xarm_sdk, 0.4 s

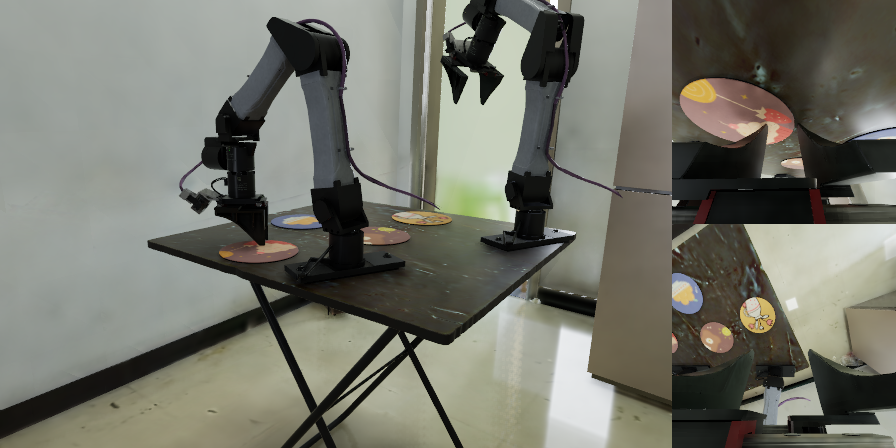R 273 -273 317, 50 0 -86, -1 -100 -1, 87. L 239 312 14, -4 1 -100, 90 -43 -4, 46. Camera -736 627 289, 87 -44 -23, -45 -89 1
right.set_servo_cartesian([272.8, -273.1, 317.2, -179.6, -30.2, -0.8])
right.set_gripper_position(850)
left.set_servo_cartesian([238.9, 312.2, 14.4, -177.5, 0.5, 64.2])
left.set_gripper_position(450)

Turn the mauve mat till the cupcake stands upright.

right.set_servo_cartesian([272.9, -273.0, 317.3, -179.6, -30.2, -0.8])
left.set_servo_cartesian([223.9, 299.1, -1.5, -177.0, 3.7, 43.3])
left.set_gripper_position(349)
